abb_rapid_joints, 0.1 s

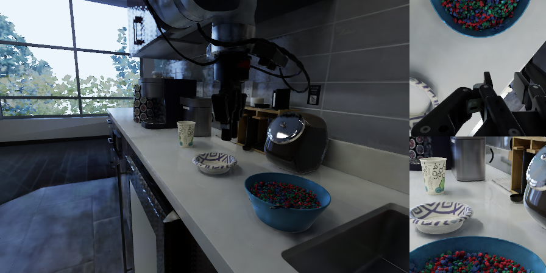R joints 12 -8 -42 -127 -8 123 -115, 435 -270 176, 1 -1 -100, -100 2 -1, 32. Camera -10 -441 275, 86 45 -22, 47 -88 3
MoveAbsJ [11.6,-8.4,-41.8,-127.4,-8.1,122.8,-115.5], vmax, fine, tool0;
g_MoveTo 32.2;

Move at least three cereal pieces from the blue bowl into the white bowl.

MoveAbsJ [11.2,4.1,-45.8,-118.3,2.8,122.6,-134.5], vmax, fine, tool0;
g_MoveTo 32.6;
